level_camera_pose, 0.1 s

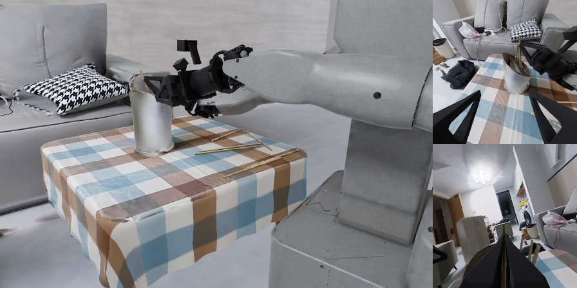R -194 126 913, -76 -46 -46, -61 27 74, 5. L -105 141 770, -74 37 56, 61 3 79, 89. Camera 329, 0 33 94, 100 0 0
R451531478424454454439527574005 L474535442426537556561503579089

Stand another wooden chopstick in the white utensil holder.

R451533477424455453438526574000
